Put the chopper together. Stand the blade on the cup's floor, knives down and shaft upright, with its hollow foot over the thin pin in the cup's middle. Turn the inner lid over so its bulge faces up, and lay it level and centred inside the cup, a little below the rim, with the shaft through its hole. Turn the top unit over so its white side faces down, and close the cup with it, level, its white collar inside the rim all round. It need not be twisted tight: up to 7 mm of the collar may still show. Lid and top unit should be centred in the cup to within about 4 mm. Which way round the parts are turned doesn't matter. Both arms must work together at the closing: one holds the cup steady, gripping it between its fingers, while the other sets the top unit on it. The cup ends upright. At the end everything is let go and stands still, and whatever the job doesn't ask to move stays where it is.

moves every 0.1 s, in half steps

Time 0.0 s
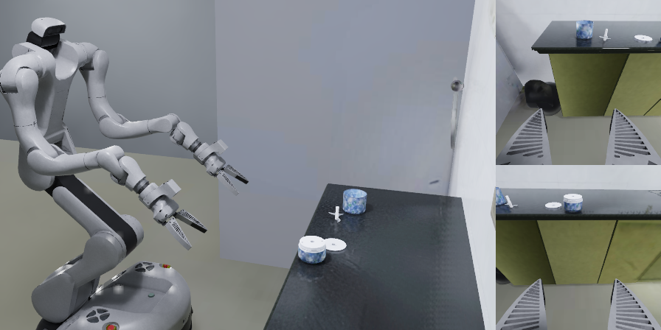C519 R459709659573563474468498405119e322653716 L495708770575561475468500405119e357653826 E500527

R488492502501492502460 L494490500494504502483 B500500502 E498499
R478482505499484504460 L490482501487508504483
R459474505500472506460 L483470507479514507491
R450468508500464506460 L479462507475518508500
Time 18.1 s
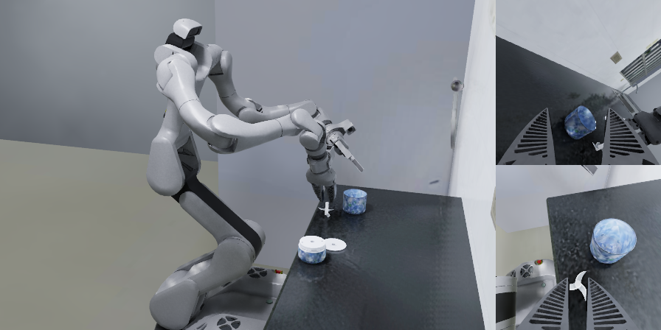C519 R574699716523588541587501450030e478623654 L609678759534530411441433455100e499639844 E500527

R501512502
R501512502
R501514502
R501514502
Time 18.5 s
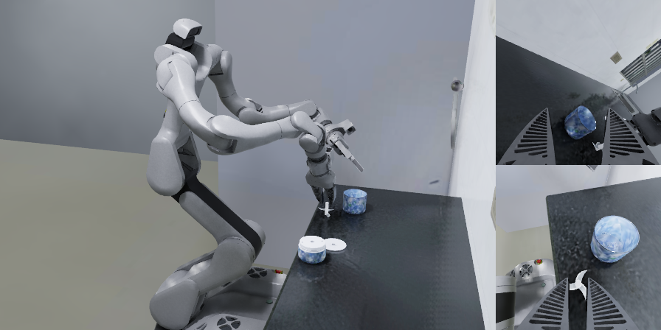C519 R574701716523588541587501450030e477624655 L609678759534530411441433455100e499639844 E500527

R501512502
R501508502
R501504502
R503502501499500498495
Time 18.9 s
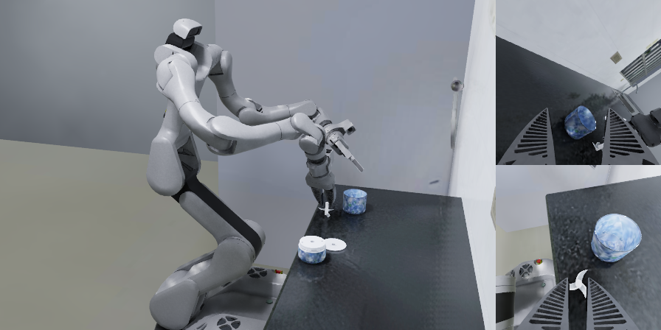C519 R574702716523588541587500450029e477624655 L609678759534530411441433455100e499639844 E500527

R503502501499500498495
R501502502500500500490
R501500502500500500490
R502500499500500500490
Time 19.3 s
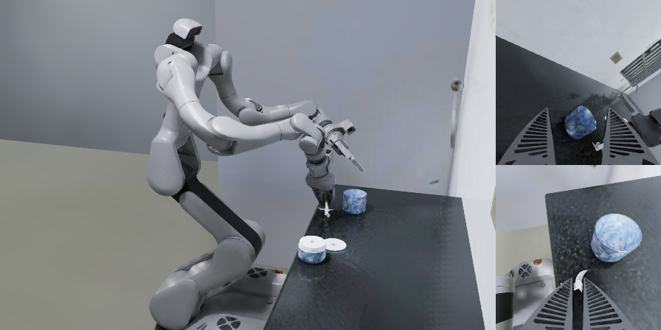C519 R574702716524588541587500450013e477624655 L609678759534530411441433455100e499639844 E500527

R500500500500500500493
R500500500500500500495
hold
hold
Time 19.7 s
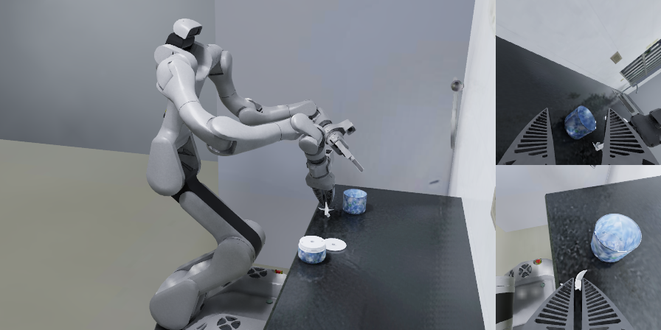C519 R574702716524588541587500450010e477624655 L609678759534530411441433455100e499639844 E500527

R504476501
R508452504
R521424506
R532408509500504500500
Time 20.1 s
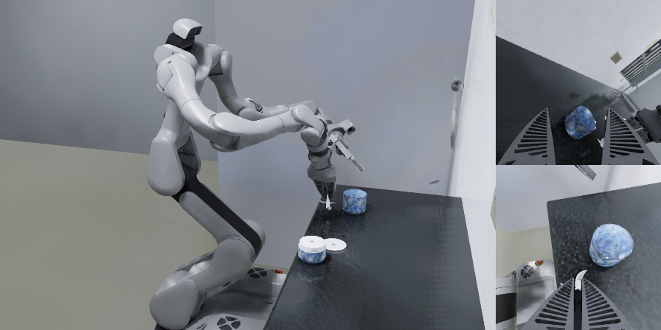C519 R576693717523588541586500450010e480621655 L609678759534530411441433455100e499639844 E500527

R540416513
R538432513501504497500
R548462518
R560482523
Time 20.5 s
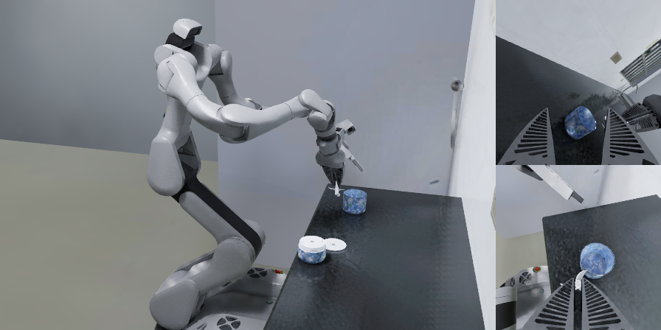C519 R584683720525588540585500448010e488615659 L609678759534530411441433455100e499639844 E500527

R563494526500502500500
R558494523
R547496521
R536498516
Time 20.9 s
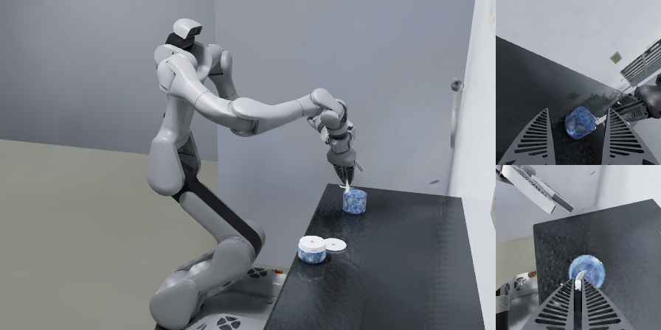C519 R594683723525588540585500447010e495613667 L609678759534530411441433455100e499639844 E500527

R530498514
R518498509
R515496508
R514498506
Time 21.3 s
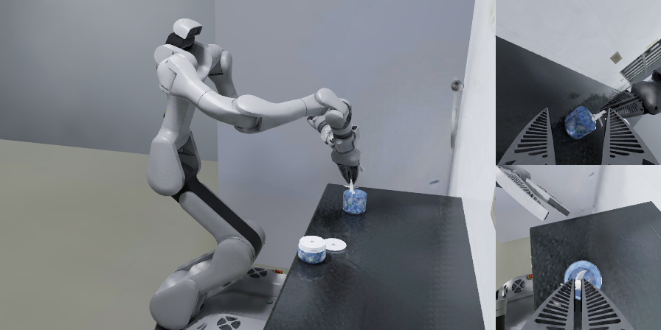C519 R598683725525588540585500447010e498611671 L609678759534530411441433455100e499639844 E500527

R514498506
R512498505
R512500505
R512500505
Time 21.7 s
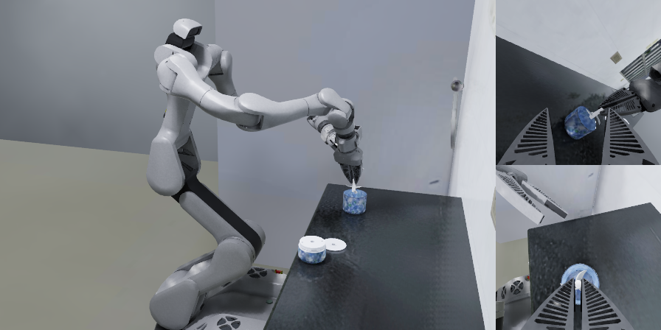C519 R600683726525588540585500447010e500610673 L609678759534530411441433455100e499639844 E500527

R512498505
R509498503
R505498503
hold
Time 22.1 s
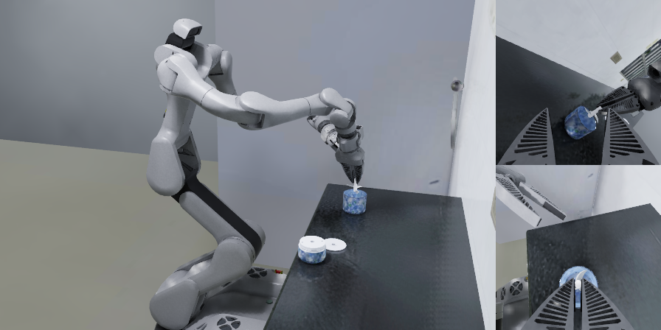C519 R602683726525588540585500447010e501610675 L609678759534530411441433455100e499639844 E500527

hold
hold
R502524499501502502500
R502550499
R498542501
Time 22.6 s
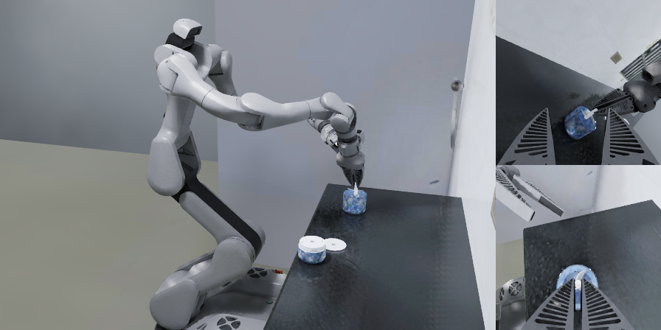C519 R602688726525588540584501446010e500611677 L609678759534530411441433455100e499639844 E500527

R497538503
R500540500
R498544501
R498530501
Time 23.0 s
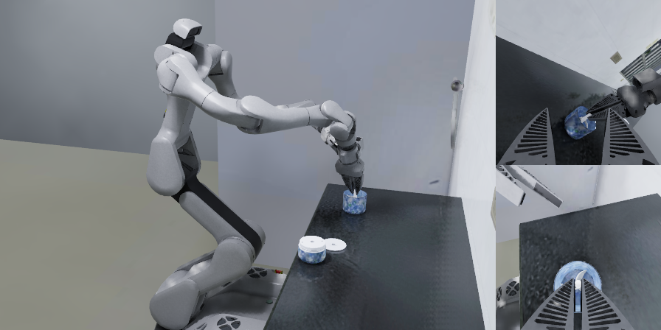C519 R602694726525588540584501446010e500614678 L609678759534530411441433455100e499639844 E500527

R498524501
R500522500
R500522500
R500516500
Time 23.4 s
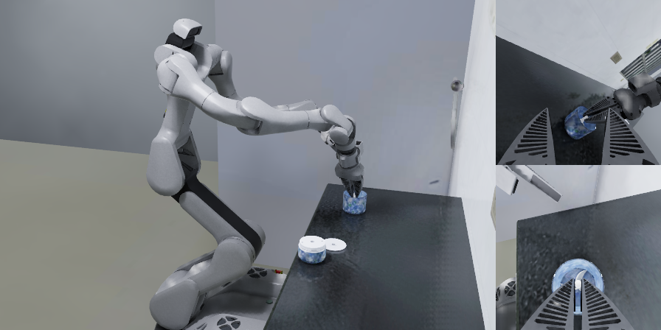C519 R602698726525588540584501446010e499615680 L609678759534530411441433455100e499639844 E500527

R500514500
R500512500
R500514500
R500514500
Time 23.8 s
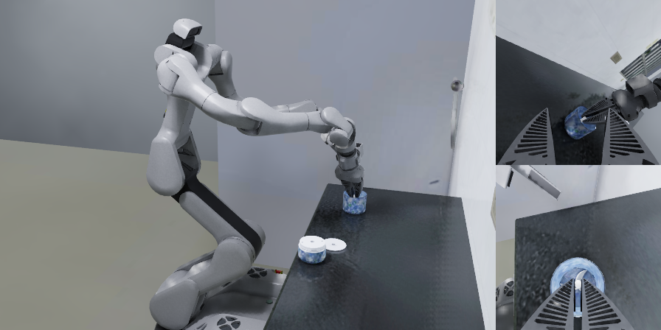C519 R602700726525588540584501446010e499616681 L609678759534530411441433455100e499639844 E500527

R498514501
R498510501
R499506498
R499504498
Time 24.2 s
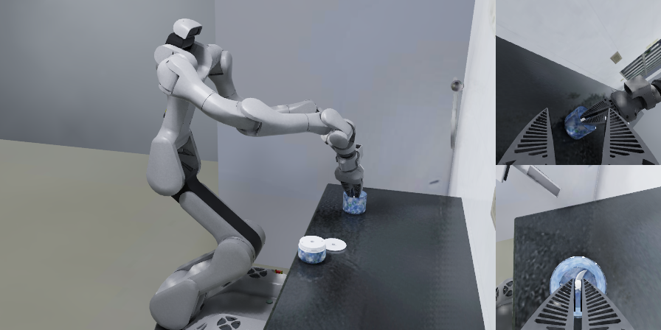C519 R602701726525588540584501446010e499616681 L609678759534530411441433455100e499639844 E500527

hold
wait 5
R501500497500500500508
R500500500500500500508
R499482498500500500507
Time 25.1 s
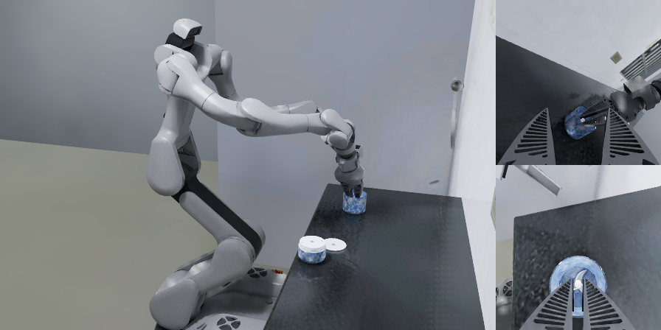C519 R602701726525588540584501446016e499616680 L609678759534530411441433455100e499639844 E500527

R499462496
R497438490
R497422490
R492424482502500499540
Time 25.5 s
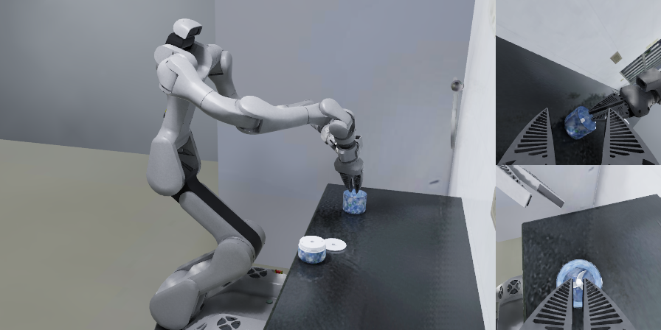C519 R600690725525588540585500447025e499613675 L609678759534530411441433455100e499639844 E500527

R487432473502500499540
R486450471500502500540
R488462475500502500540
R494478487503500501537
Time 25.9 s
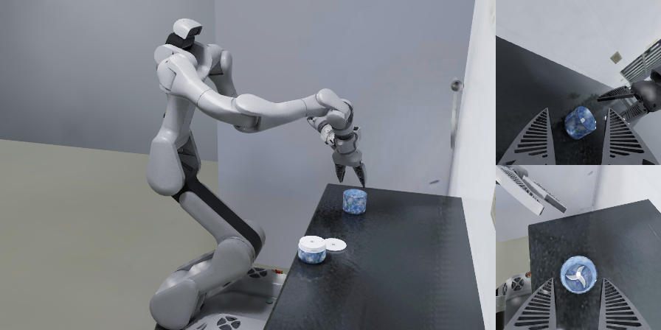C519 R598682720525588540585500447087e498610669 L609678759534530411441433455100e499639844 E500527

R498488494503500501520
R503492501500500500507
R501494504
R501496502
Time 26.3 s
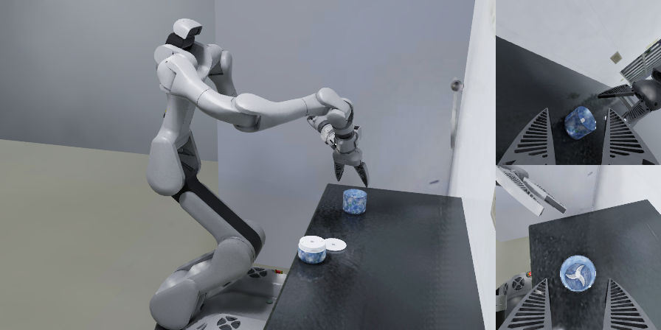C519 R598681720525588540585500447099e498610668 L609678759534530411441433455100e499639844 E500527

hold
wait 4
R496506493504504501500e491510492
R489526466509512501500e472530478
R478554419513524500500e442554458
